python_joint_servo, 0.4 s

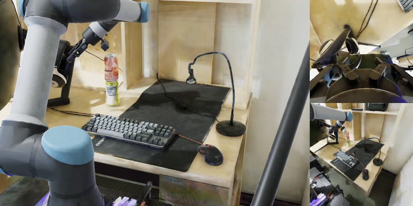R joints -172 -55 67 -81 -46 60, 609 393 254, -35 65 -67, -88 -48 -1, 85. Camera -620 -460 660, 86 33 -39, 36 -93 0
arm.servo_j([-3.003, -0.953, 1.169, -1.419, -0.804, 1.052])
arm.gripper.move(0.085)

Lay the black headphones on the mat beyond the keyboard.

arm.servo_j([-3.013, -0.921, 1.132, -1.272, -0.655, 1.197])
